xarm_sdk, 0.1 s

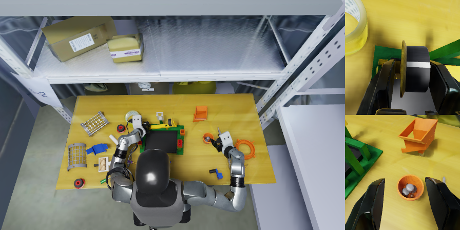R 276 -282 176, 76 39 -51, 44 -90 -3, 43. L 381 91 93, 70 -27 -66, -3 -93 35, 34. Camera -82 -38 1116, 46 -2 -89, 0 -100 2
right.set_servo_cartesian([275.6, -282.1, 175.6, -176.5, -59.2, 23.2])
right.set_gripper_position(447)
left.set_servo_cartesian([381.3, 90.8, 92.7, 151.9, -41.1, 17.7])
left.set_gripper_position(353)

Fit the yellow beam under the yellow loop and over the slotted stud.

right.set_servo_cartesian([275.6, -282.0, 175.6, -176.4, -59.2, 23.2])
right.set_gripper_position(453)
left.set_servo_cartesian([381.4, 90.6, 91.2, 154.4, -42.0, 15.9])
left.set_gripper_position(0)
